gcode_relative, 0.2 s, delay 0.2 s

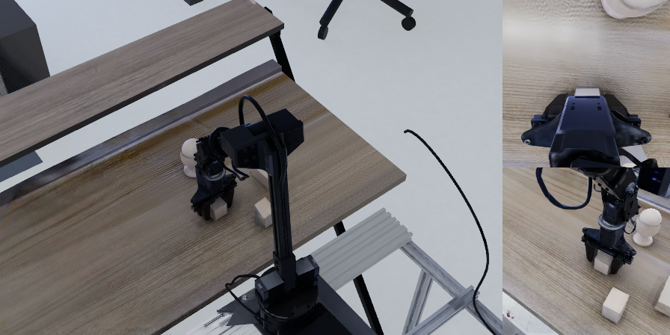R 257 -42 19, 0 0 -100, 4 -100 0, 41. Camera -451 414 1032, 54 -41 -73, -61 -79 0

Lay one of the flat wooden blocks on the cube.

G91 G1 X-2.9 Y-4.2 Z22.2 A0.1 B0.6 C0.0 S56.0
